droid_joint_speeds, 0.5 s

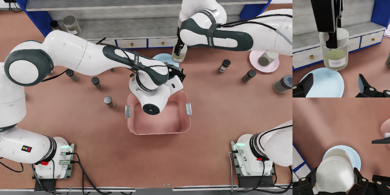R joints 32 12 6 -110 -1 122 158, 479 -153 236, 1 0 -100, -87 50 -1, 71. L joints -17 45 -58 -111 124 117 -119, 399 -122 193, 81 -38 -45, -43 -90 -1, 86. Camera -88 27 1045, 35 0 -94, -1 -100 -1

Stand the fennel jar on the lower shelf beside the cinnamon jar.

[0.00, 0.00, 0.00, 0.00, 0.00, 0.00, 0.00, 0.65, 0.00, 0.00, 0.00, 0.00, 0.00, 0.00, 0.00, 0.03]
